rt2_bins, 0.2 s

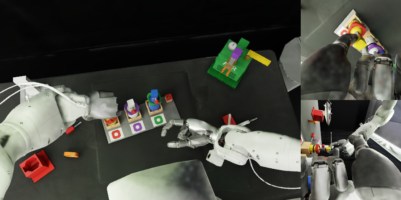R 322 -59 173, -25 97 1, -79 -20 58, 38, tips -54 -71 200, -51 -117 200, -27 -76 100, -7 -79 93, 14 -82 84. L 462 122 128, 27 2 -96, 16 -99 2, 19, tips -44 81 193, -44 109 194, -26 77 98, -6 78 94, 16 80 88. Camera 170 25 1028, 32 -6 -94, -18 -98 0

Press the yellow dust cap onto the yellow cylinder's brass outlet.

0 128 128 128 128 128 128 147 128 128 128 128 128 128 128 128 128 128 128 128 128 128 128 128 128 127 128 128 128 255 128 128 128 128 128 128 128 128 128 128 128 128 128 128 128
